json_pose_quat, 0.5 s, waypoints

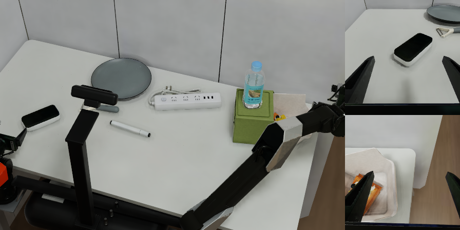R 488 -622 148, 86 19 -48, 12 -98 -17, 94. L 117 336 95, 99 4 -11, 4 -100 0, 94. Camera -853 -555 1437, 65 23 -73, 33 -94 0
{"right": {"position": [0.488, -0.622, 0.148], "rotation": [0.103, -0.860, -0.008, -0.501], "gripper": 0.094}, "left": {"position": [0.117, 0.336, 0.095], "rotation": [0.015, -0.745, -0.014, -0.667], "gripper": 0.094}}

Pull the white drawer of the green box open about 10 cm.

{"done": true}
